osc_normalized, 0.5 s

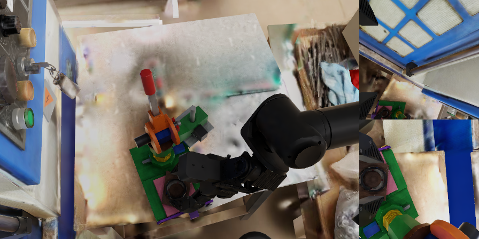R 330 -118 65, 43 39 -82, 67 -74 0, 59. L 265 234 528, 54 -9 -84, -16 -99 0, 108. Camera 169 35 1039, 26 -26 -93, -71 -71 0

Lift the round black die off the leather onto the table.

[0.023, 0.014, -0.054, 0.000, 0.000, 0.000, -0.09, 0.000, 0.000, 0.000, 0.000, 0.000, 0.000, -1.00]
